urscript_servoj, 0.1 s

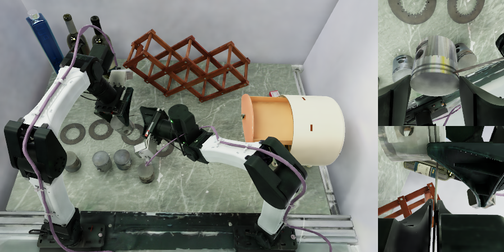R joints 47 102 59 28 -18 -105, 350 98 202, 41 88 -26, -5 30 95, 2. L joints -14 108 104 -77 17 1, 332 176 181, 8 -33 -94, -29 -91 29, 59. Camera -150 -23 944, 52 -3 -85, 0 -100 4
servoj([0.8267, 1.7867, 1.0218, 0.4902, -0.3056, -1.8304]) # right
rq_move(248) # right
servoj([-0.2481, 1.8842, 1.8109, -1.3370, 0.2931, 0.0251]) # left
rq_move(81) # left

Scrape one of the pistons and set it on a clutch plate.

rq_move(255) # right
servoj([-0.2338, 1.8911, 1.8086, -1.3259, 0.3208, 0.0065]) # left
rq_move(203) # left
